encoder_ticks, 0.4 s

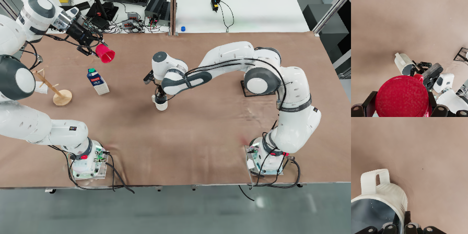R joints 44 39 19 -92 -16 128 15, 335 76 100, -1 -2 -100, 83 -55 0, 5. L joints -3 -10 5 -122 -39 94 -11, 440 387 382, -20 -67 -72, 49 -70 52, 66. Camera -280 28 1127, 41 -2 -91, -2 -100 1
2544,2489,2268,1003,1867,3503,2218,5,2018,1930,2109,654,1599,3122,1924,66

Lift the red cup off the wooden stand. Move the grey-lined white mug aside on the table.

2552,2513,2262,1010,1856,3529,2231,0,2011,2000,2097,601,1309,3106,1687,26
